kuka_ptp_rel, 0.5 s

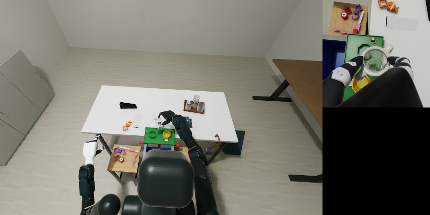R joints -71 -13 24 25 -44 24 53, 567 55 221, 0 57 -82, 99 10 7, 37, tips 9 68 189, 25 124 187, 7 87 132, -14 98 127, -34 112 121. L joints 4 31 31 -25 39 -1 -11, 376 433 178, 84 -38 -38, 53 52 66, 69, tips 8 84 192, -3 154 195, 15 94 146, 37 102 140, 57 114 132. Camera -41 1 1134, 62 4 -78, 10 -99 2

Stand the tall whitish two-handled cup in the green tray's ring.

R: PTP_REL {A1 -1.97, A2 5.83, A3 0.76, A4 6.72, A5 -3.36, A6 4.25, A7 3.51}
R: GRIP(15.4)
L: GRIP(73.6)
